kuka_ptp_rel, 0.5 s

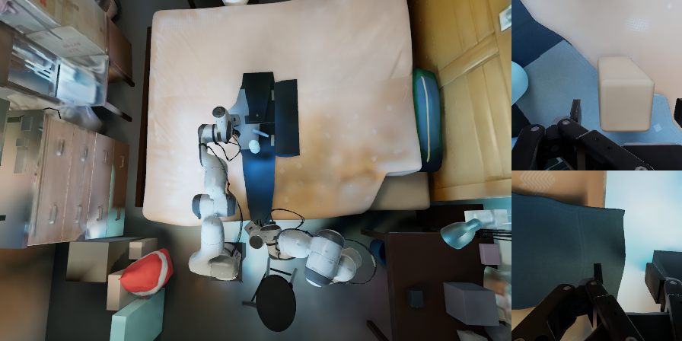R joints 28 12 36 -151 -42 159 13, 165 87 38, 13 0 -99, -99 -2 -13, 45. L joints -8 52 9 -62 -8 113 34, 768 266 120, -1 0 -100, 54 84 -1, 88. Camera 264 -26 1721, 16 8 -98, 0 -100 -8

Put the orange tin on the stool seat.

R: PTP_REL {A1 -3.49, A2 -8.30, A3 6.95, A4 -2.44, A5 17.16, A6 -2.26, A7 -12.17}
R: GRIP(50.8)
L: PTP_REL {A1 0.10, A2 1.46, A3 -0.33, A4 -0.97, A5 0.00, A6 2.53, A7 0.02}
L: GRIP(45.7)
